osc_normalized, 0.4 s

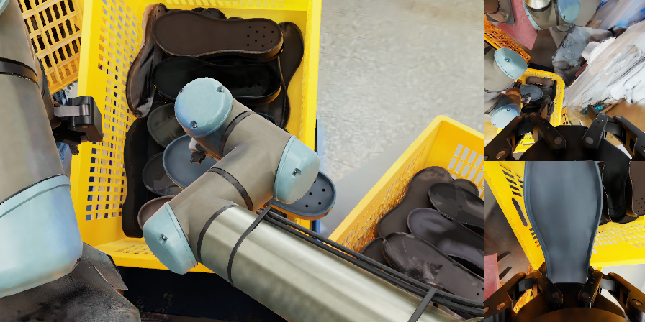R 470 -121 681, 27 -34 -90, 81 -42 40, 83. L 276 163 1034, 43 18 -88, -10 98 15, 88. Camera -107 -24 1457, 63 -5 -78, -8 -100 0

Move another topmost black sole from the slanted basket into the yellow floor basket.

[-0.300, -0.651, -0.032, 0.002, 0.138, -0.108, -0.50, 0.000, 0.000, 0.000, 0.000, 0.000, 0.000, -1.00]
